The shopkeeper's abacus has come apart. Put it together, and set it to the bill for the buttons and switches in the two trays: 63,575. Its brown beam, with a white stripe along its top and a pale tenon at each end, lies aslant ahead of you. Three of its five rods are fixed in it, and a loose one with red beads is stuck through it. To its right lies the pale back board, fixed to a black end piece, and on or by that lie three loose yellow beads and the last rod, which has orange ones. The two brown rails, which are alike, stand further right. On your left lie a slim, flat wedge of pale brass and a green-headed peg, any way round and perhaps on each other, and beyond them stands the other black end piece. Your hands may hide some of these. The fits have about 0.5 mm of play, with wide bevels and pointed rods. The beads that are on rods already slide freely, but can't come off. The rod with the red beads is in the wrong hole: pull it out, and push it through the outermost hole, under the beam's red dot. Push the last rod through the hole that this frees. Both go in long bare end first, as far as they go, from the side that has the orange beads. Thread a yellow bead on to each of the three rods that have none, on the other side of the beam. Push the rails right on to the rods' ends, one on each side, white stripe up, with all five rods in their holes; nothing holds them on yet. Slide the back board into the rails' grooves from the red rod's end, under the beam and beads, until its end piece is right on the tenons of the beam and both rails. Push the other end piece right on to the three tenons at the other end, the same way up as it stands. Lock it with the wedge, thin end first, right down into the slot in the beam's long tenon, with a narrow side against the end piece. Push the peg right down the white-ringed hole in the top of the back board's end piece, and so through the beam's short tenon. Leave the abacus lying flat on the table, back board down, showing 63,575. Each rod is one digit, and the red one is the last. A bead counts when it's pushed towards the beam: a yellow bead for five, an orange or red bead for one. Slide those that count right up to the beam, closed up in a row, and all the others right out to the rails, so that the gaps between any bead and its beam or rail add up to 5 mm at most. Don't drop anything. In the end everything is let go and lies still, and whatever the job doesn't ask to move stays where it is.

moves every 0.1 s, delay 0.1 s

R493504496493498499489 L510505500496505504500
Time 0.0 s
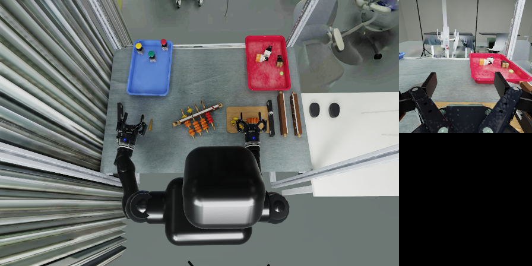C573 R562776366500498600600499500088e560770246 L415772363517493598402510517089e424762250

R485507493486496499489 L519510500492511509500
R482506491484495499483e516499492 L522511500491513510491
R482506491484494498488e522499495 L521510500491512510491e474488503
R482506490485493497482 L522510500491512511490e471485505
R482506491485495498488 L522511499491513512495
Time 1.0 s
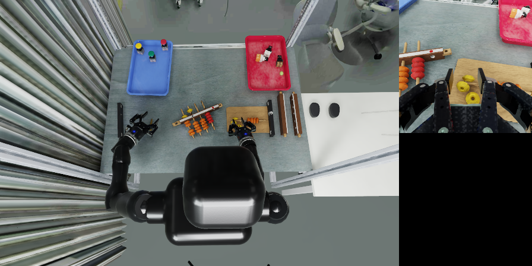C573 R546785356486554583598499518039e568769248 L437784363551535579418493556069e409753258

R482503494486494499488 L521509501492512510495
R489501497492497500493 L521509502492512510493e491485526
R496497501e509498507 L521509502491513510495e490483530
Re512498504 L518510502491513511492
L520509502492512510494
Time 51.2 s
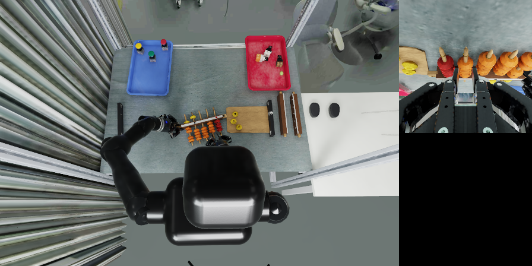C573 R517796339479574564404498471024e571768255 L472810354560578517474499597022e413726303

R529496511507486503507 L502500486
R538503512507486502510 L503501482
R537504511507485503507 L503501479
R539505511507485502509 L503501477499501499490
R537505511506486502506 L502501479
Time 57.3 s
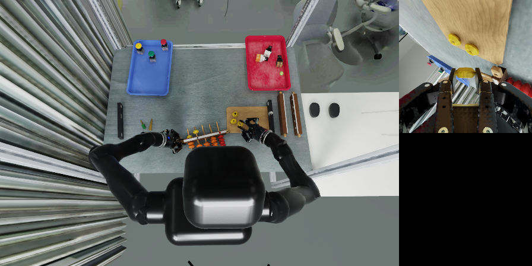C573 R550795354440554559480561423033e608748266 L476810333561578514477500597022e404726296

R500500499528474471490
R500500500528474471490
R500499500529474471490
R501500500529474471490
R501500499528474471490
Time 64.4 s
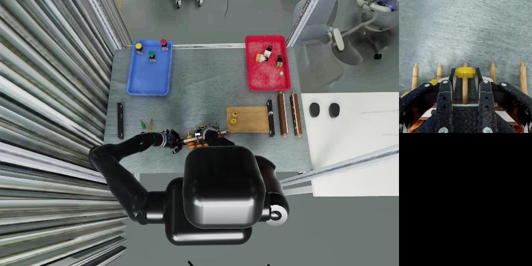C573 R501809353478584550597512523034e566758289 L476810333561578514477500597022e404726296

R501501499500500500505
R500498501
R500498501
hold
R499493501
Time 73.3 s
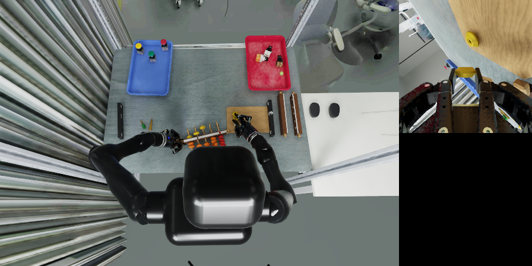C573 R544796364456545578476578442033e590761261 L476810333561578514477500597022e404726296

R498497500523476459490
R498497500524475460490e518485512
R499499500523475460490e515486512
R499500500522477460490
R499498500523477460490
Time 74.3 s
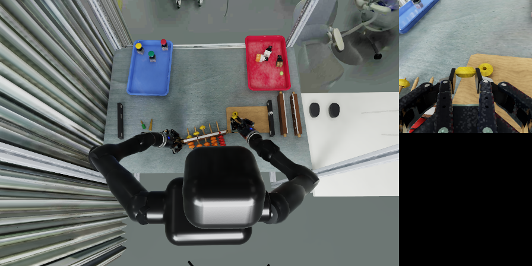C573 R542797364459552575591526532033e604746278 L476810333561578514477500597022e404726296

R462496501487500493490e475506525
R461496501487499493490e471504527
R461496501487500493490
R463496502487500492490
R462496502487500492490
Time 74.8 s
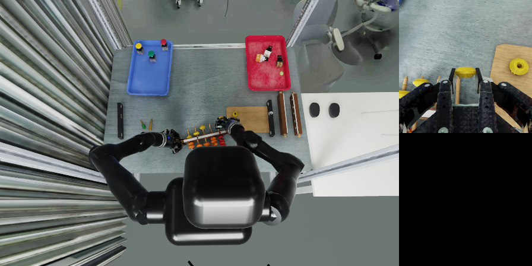C573 R522798362471578555595518525033e589746293 L476810333561578514477500597022e404726296

R465498502488500493490
R468500501489499494490
R481500501493500496490
R490506501e485506500
R495514499498500499490e489511493
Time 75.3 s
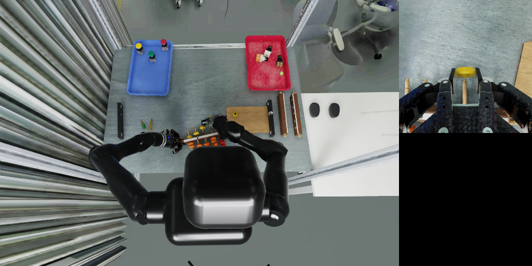C573 R511798363479588543597512522033e575743303 L476810333561578514477500597022e404726296

R495516495497500500490
R497512498
R499510498
R498508498
R498507499
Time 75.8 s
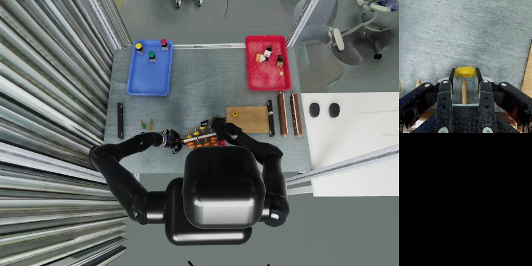C573 R510805362480589541597512522033e572747301 L476810333561578514477500597022e404726296

R498506499
R499506498
R498506498
R498505499e496506495
R498502499e496505496
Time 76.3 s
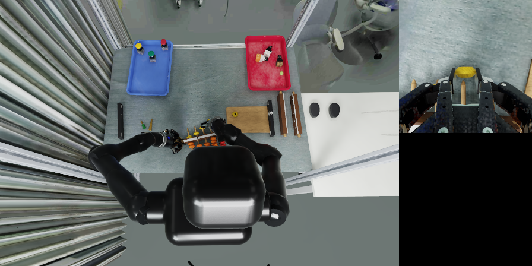C573 R510808363480589542597511522033e571748300 L476810333561578514477500597022e404726296

R498501498
R498499499
R498499499
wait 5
R501502500
R501503501
R501504501
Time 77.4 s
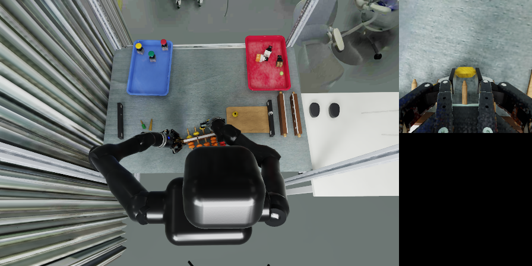C573 R510809362480589541597512522033e570749299 L476810333561578514477500597022e404726296

R500504500
R500504499
R500500500
hold
hold
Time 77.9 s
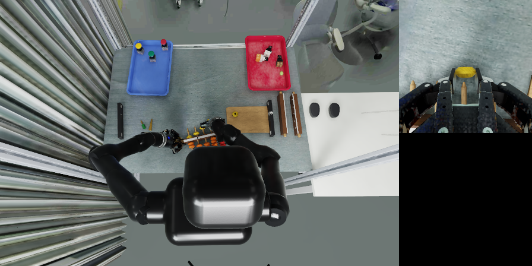C573 R510809363479589541597512522033e570750299 L476810333561578514477500597022e404726296

hold
R500499499
R501498498
R502497498
R502497498
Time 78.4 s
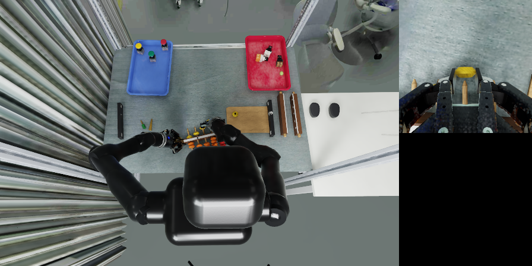C573 R510809362479589541597512522033e570749299 L476810333561578514477500597022e404726296

R502499497
R502501495
R502502494
R502502494
R503501492
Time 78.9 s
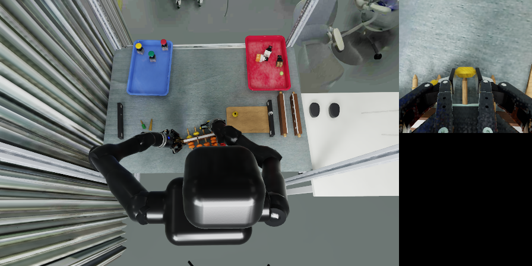C573 R510808360479589541597512522033e572750298 L476810333561578514477500597022e404726296

R503501491
R503501492e502507491
R502501495e499507492
R501502494
R501501493
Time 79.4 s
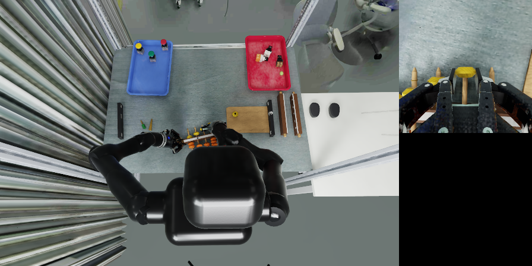C573 R511808357479589542597512522033e573752295 L476810333561578514477500597022e404726296

R502501492
R503502494
R502502496
R501501498
hold
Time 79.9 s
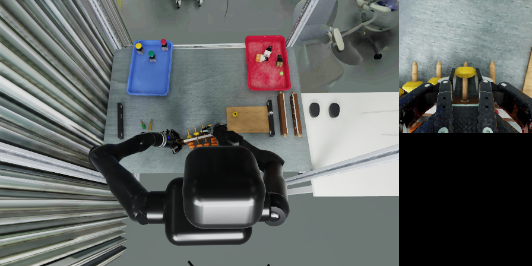C573 R512808355479589541597512522033e575753294 L476810333561578514477500597022e404726296

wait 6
R500500500500500500514
R500500500500500500507
R500500500500500500505
hold
hold
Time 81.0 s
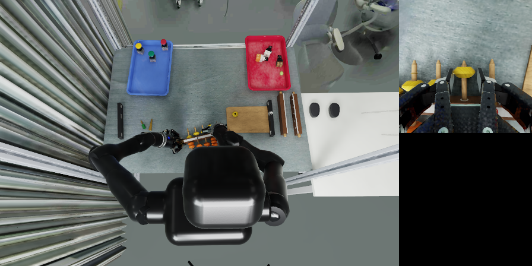C573 R512809354480589541597512522040e575752294 L476810333561578514477500597022e404726296

hold
R500494500
R500488500
R501469503
R501455503
R510465510509500500500e512498497
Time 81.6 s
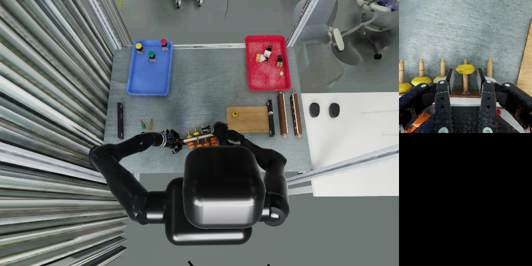C573 R512798354480589540597512521040e578751294 L476810333561578514477500597022e404726296

R520483514515500501500e516509481
R527501509514500502500
R531503513517500501500
R532505512517501501504
R531506512516501501500e516510470
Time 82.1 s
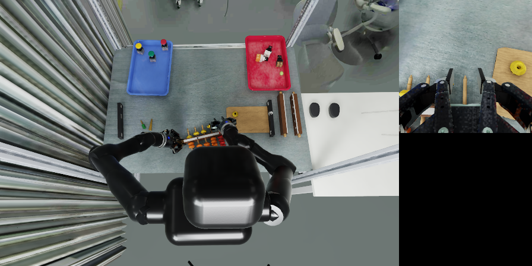C573 R525793362477571567597507525041e587753286 L476810333561578514477500597022e404726296

R529506511515500501500e512509473
R526506508512501501500
R522505507510501500500
R511503504505500500500
R509503503504500500500
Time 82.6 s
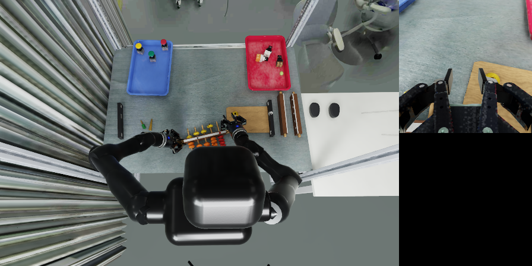C573 R536796367477556580597503526043e592755277 L476810333561578514477500597022e404726296

R510500505506500501500
R511502504505501500500
R509501504504501500500
R507501503504500500500
R507501503504500500500
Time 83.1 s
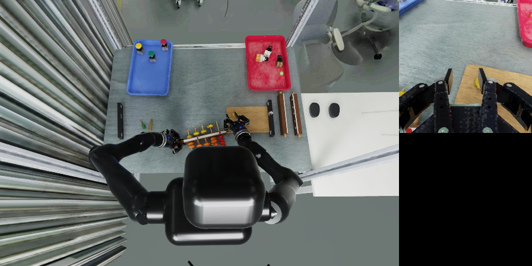C573 R540795369477547585597501526043e593756274 L476810333561578514477500597022e404726296

R507501503503500500500
R507501503503500500500
R505501502
hold
hold
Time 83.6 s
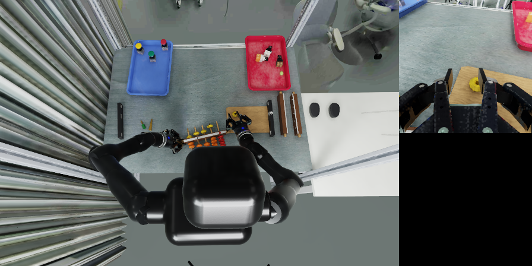C573 R543796370477544587597500526043e594756274 L476810333561578514477500597022e404726296

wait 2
R506508507
R511516511
R508512509
R505510507
R504510508
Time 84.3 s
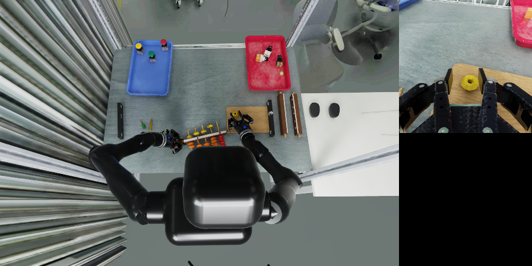C573 R546802373476544587597500526043e592756275 L476810333561578514477500597022e404726296

R505510507
R503506505
R500505503
R499505502
R498505501
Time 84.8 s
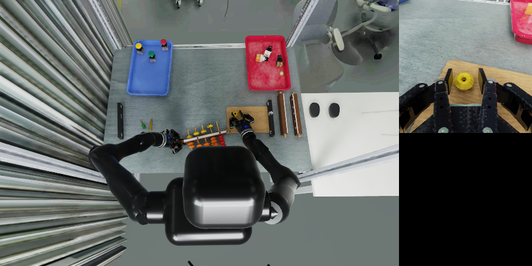C573 R548806375477544587597500526043e591756276 L476810333561578514477500597022e404726296

R498506500
R498506500
R498506500
R498503501
R498500501
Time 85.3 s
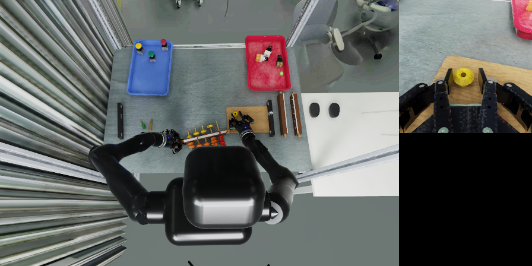C573 R548809375477544587597500526043e589757276 L476810333561578514477500597022e404726296

R498499501501500501460
R498499501501500501460
R498500500500500500467
R499500500500500500467
R499500500500500500467
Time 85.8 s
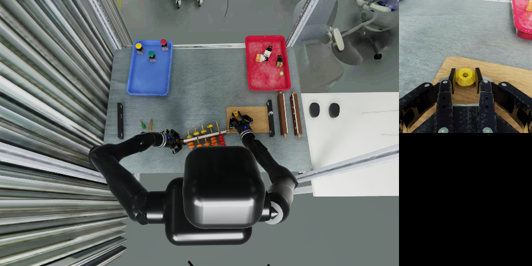C573 R548809375477543587597501526033e590757276 L476810333561578514477500597022e404726296

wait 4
R500480500
R500461500
R490463498498500500490
R478475494494500499490
R468487491492498498490
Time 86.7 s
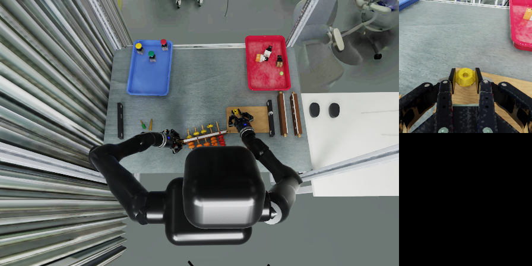C573 R545798374478548585597501525033e593755277 L476810333561578514477500597022e404726296

R465495491492498498490
R464499491491499498490
R476498495495499499490
R476497495495499499490
R472501491491500497490
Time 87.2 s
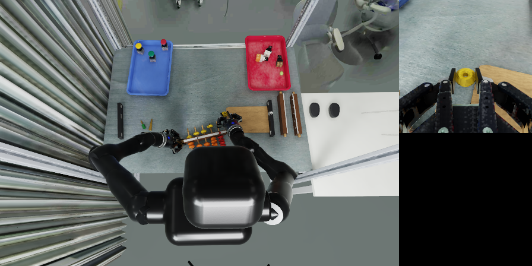C573 R530796369479560577597501526033e587756282 L476810333561578514477500597022e404726296

R465498492492498498490e476503512
R476497496495499499490e482503507
R490498499494516517490
R499499501491532533490
R500503497489536538490
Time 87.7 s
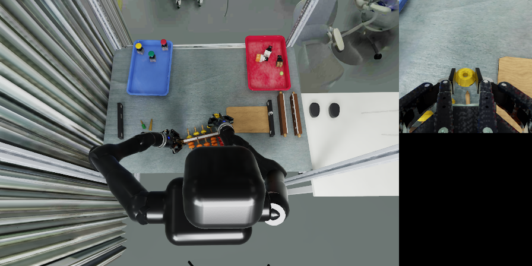C573 R520796367480568571597525503033e572760281 L476810333561578514477500597022e404726296

R500503497489537538490
R499503497488537538490e438516467
R499502497488537538490e433508472
R499503497488538539490
R500501498489538539490
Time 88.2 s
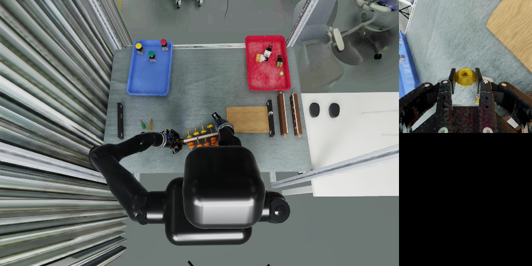C573 R519796366480569570547569445033e550767268 L476810333561578514477500597022e404726296

R501500500489537537490
R503501499488540540490
R503501499486545546490
R504503497483550551490
R505506495480554555490
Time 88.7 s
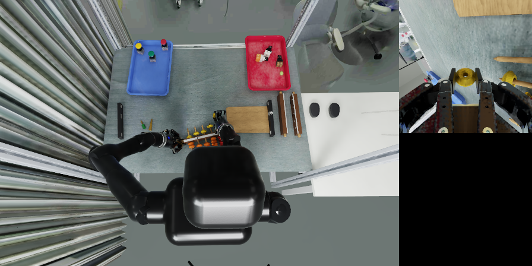C573 R517795367479566572472566431033e545767267 L476810333561578514477500597022e404726296

R504509493478555557490
R503510492478552556490
R501509493481547551490
R501505495483525525490
R500503497483502503490e512495523
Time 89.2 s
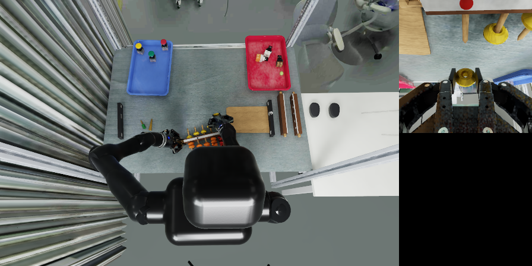C573 R518796366478571568403492477033e546767268 L476810333561578514477500597022e404726296

R501497503485498498490e516492531
R504497503486497497490
R502500502488497498490
R502503503489498498490
R509512503493498495490e543482531
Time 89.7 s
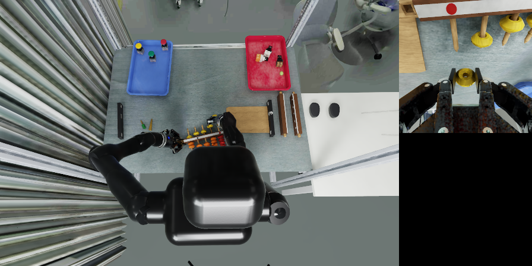C573 R516798364475588541404483478033e555762282 L476810333561578514477500597022e404726296

R510513505499499496490
R503514500
R502512499
R500511498e509496505
R500509498e512494507
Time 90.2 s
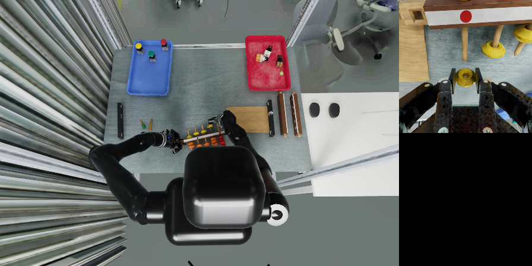C573 R517804365477589540404485478033e564759288 L476810333561578514477500597022e404726296

R505506501
R503506501
R501507500
R500507499
R500505499e506496505
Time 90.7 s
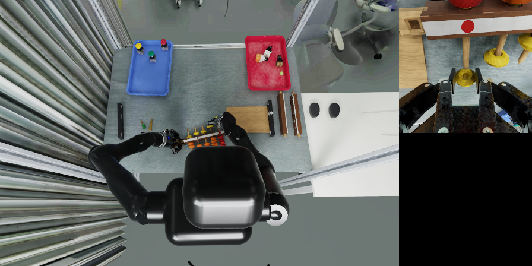C573 R518807365478589540403487478033e566758290 L476810333561578514477500597022e404726296

R500503499e507495506
R504500502
R502499501
R502499501
R502500501
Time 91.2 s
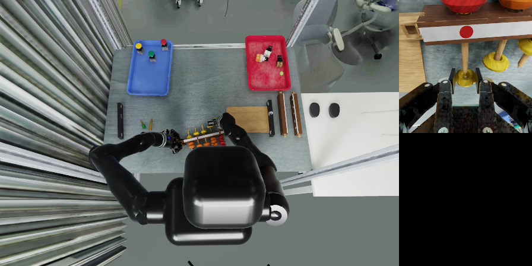C573 R518808365478589540404486477033e568757291 L476810333561578514477500597022e404726296

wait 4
R500501500
R500503500
R500504500
R499504499
R498504499
R498504499e502497504
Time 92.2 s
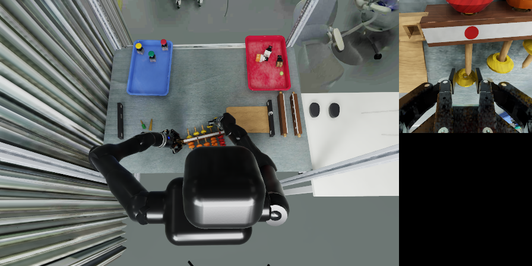C573 R519809365478589541403487478033e568756291 L476810333561578514477500597022e404726296

R500500500
R500500500500500500490
hold
hold
R499500497
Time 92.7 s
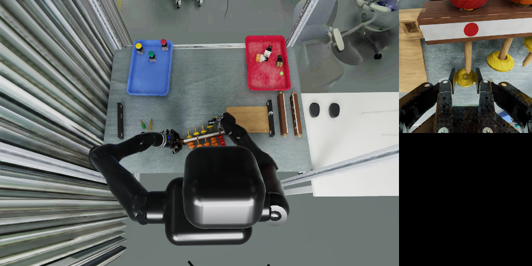C573 R519809366478588541403486478033e569756292 L476810333561578514477500597022e404726296

R499498495
R500498495499499499490
R501498495
R501498495
R501501494
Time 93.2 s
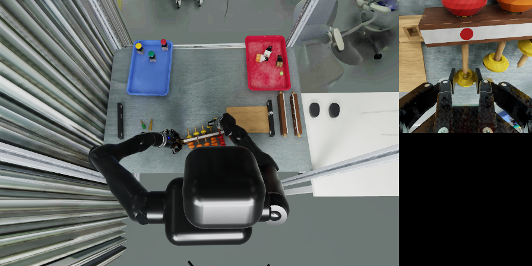C573 R518808364478589541404486478033e570756291 L476810333561578514477500597022e404726296

R501502493
R502502493
R502502492
R502501491
R502501491
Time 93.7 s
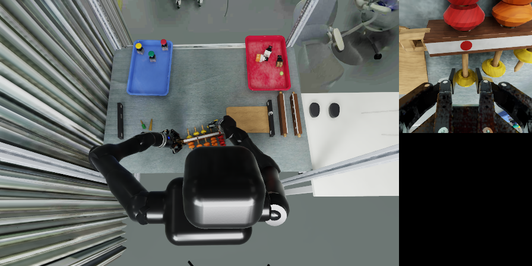C573 R519808361478589541404486478033e572757289 L476810333561578514477500597022e404726296

R502502495
R502502495
R502501493
R502501492
R501501493
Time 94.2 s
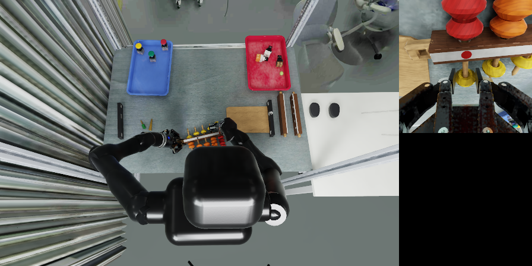C573 R520808358478589541404486478033e573758287 L476810333561578514477500597022e404726296

R501501496
R501502498
R501501498
hold
hold
hold
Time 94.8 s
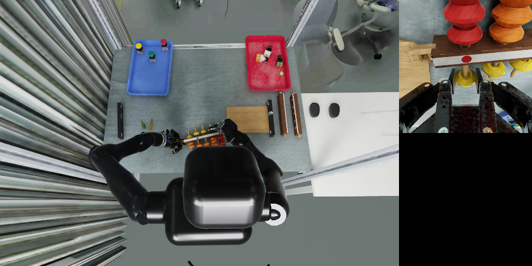C573 R520808357478589540404486477033e574758286 L476810333561578514477500597022e404726296

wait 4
R500500500499500500514
R500500500499500500507
R499500501500500500505
hold
hold
hold
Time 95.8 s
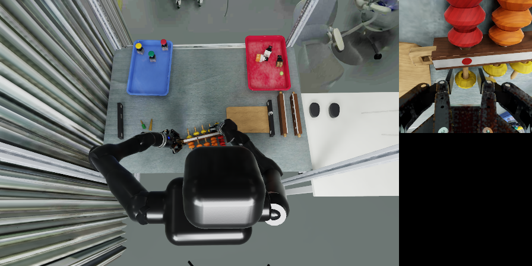C573 R520808357478589540404486478040e574758286 L476810333561578514477500597022e404726296

R500494501
R500488500
R501476501 L500500500501501500490
R502467501 L500500501
R502467503
R516478504502501500500
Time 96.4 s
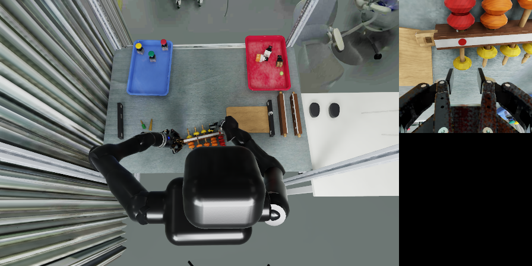C573 R520797356478589539404486477040e577756288 L476810333561578514477500597022e404725296

R530486504502502499500 L499500501501502500490
R527494502
R526498502501502499500 L500500502501502500490
R532500502501503499500 L500500502501503500490
R535501503501503499500 L500499502502503500490
